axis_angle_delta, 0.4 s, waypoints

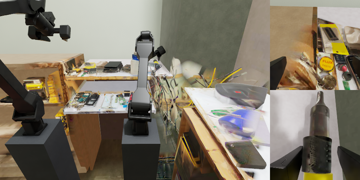R 600 -341 141, 51 -44 -74, 3 -85 53, 45. L 354 215 337, 79 1 -62, 3 -100 1, 86. Camera -431 -188 465, 88 0 -48, 0 -100 0

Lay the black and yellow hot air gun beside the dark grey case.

right position: -0.6 -0.1 -0.1; rotation: -0.18 0.88 0.45 2.2; gripper: 4.5
left position: 0.0 0.0 0.0
